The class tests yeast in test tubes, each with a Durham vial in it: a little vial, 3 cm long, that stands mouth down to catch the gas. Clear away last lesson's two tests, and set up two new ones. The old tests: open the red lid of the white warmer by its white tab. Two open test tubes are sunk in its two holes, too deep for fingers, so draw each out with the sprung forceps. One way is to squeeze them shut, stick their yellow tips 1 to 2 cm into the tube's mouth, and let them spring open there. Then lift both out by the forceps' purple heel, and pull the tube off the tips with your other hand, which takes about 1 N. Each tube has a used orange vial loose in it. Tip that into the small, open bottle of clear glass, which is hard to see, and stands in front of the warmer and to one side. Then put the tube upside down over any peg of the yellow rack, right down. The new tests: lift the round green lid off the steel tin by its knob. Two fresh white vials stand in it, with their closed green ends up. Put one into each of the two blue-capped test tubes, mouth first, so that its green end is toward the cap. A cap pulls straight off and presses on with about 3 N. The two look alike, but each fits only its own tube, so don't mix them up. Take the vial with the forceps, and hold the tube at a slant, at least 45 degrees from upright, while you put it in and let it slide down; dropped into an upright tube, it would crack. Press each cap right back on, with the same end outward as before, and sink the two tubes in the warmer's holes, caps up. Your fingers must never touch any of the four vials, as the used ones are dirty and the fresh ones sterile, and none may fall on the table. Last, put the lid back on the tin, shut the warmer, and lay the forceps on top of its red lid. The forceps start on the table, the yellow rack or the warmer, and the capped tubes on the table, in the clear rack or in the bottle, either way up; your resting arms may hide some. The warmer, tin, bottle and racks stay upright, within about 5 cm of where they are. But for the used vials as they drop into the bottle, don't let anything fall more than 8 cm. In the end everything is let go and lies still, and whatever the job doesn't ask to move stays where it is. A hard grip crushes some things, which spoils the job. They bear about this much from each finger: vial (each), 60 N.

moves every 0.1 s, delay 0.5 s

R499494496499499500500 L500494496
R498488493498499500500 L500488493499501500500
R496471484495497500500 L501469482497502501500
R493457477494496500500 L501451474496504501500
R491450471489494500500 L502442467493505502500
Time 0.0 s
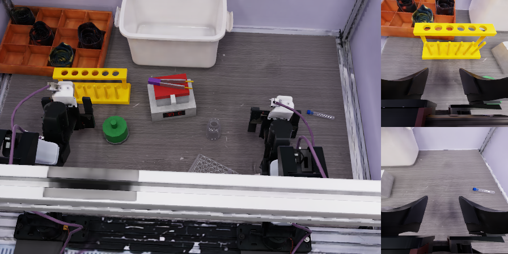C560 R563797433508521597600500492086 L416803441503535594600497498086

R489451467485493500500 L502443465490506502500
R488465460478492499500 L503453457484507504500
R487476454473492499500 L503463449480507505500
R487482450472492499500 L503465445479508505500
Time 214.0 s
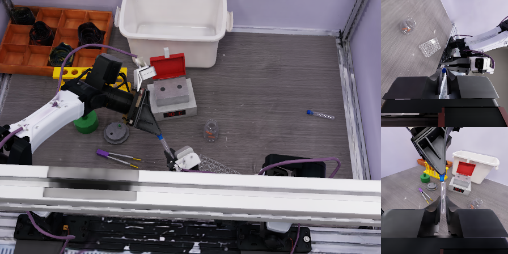C560 R488776390450492586586492550010 L484765400590541489528423443011

L500503500
L500502500
L499502499
L499502498
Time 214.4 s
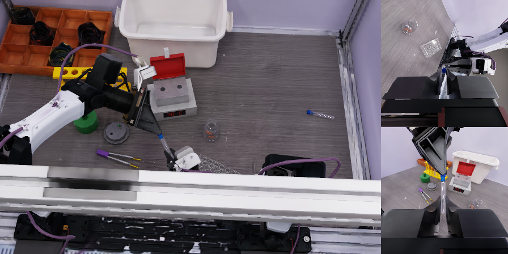C560 R488776390450492586586492550010 L484765400590542490529424443011

L499502498
L499502498
L499502498
L499502499
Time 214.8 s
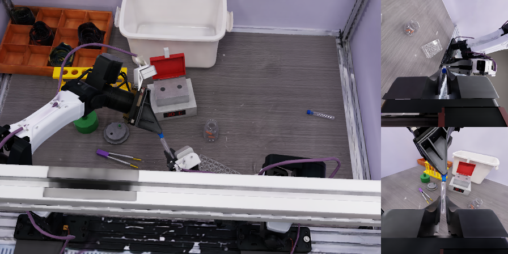C560 R488776390450492586586492550010 L484766401590543492531424442011

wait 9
L500500499
L501500498
L501501497
L501502497499501500490
L502502497
L503501497499502500490
L503502497
L503502497
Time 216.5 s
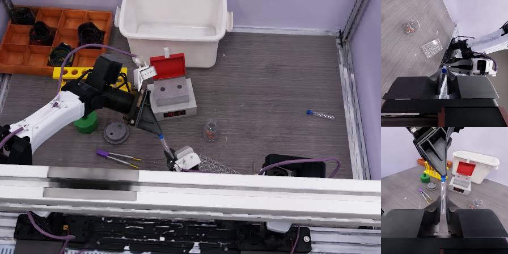C560 R488776390450492586586492550010 L484766401590543491531424443011

L503503497
L503503497
L503503498
L503502499
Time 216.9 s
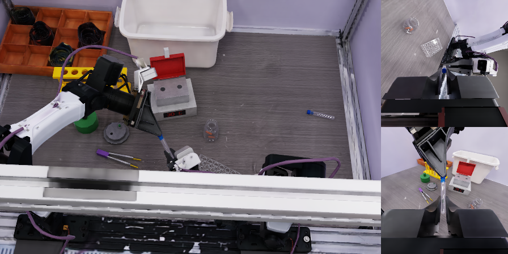C560 R487776390450492586586491550010 L484767400590543491531424443011

L502502499
L502502499
L502502499
L502502499
L502502499
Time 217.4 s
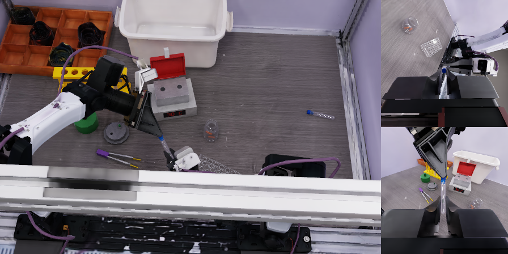C560 R487776390449492586586491550010 L485767400590543490530424443011

L501502499
L501502499
L501502499
L500502499
L500502499
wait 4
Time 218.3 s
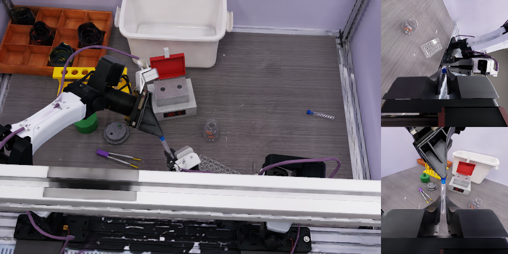C560 R488776390450493586586491550010 L485767400590543490530424442011

hold
L500501498
L500502498
L501503496
L502504494
L503505494
L503503496
R500498500 L503503495
R499497500 L503502494
R498496500 L502502494
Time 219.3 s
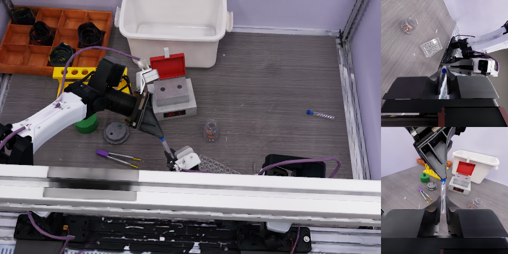C560 R488776390450493586586491550010 L485768399590543489530423443011

R498496500 L501501494
R497496500 L501501494
R497496500 L501501494
R497496500 L501501494
